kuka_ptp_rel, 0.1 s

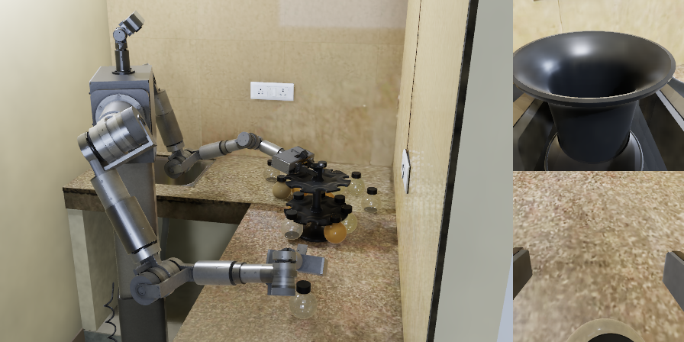R joints 118 -65 -65 -67 67 103 -83, 501 -410 136, 34 76 -55, 91 -41 -1, 66. L joints -107 -92 124 -96 -33 33 24, 651 55 249, 64 -75 -16, -76 -65 -1, 38. Camera 178 -1766 933, 13 93 -34, 99 -14 0

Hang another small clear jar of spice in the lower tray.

R: PTP_REL {A1 0.39, A2 1.39, A3 1.24, A4 3.45, A5 0.61, A6 1.58, A7 -3.71}
R: GRIP(65.2)
L: GRIP(34.4)
